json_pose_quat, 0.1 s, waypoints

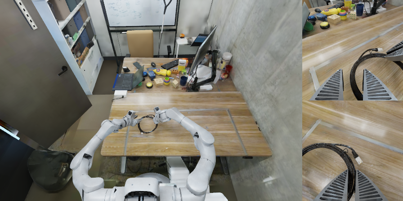R 646 -71 103, 42 17 -89, 39 -92 0, 15. L 650 84 139, 60 -41 -69, -56 -83 0, 49. Camera -54 -51 1276, 62 2 -78, -1 -100 -3
{"right": {"position": [0.646, -0.071, 0.103], "rotation": [0.046, -0.953, -0.191, -0.230], "gripper": 0.015}, "left": {"position": [0.650, 0.084, 0.139], "rotation": [0.115, 0.879, -0.272, 0.375], "gripper": 0.049}}

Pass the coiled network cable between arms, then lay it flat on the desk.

{"right": {"position": [0.645, -0.071, 0.103], "rotation": [0.045, -0.954, -0.185, -0.231], "gripper": 0.000}, "left": {"position": [0.656, 0.080, 0.113], "rotation": [0.114, 0.878, -0.272, 0.376], "gripper": 0.042}}
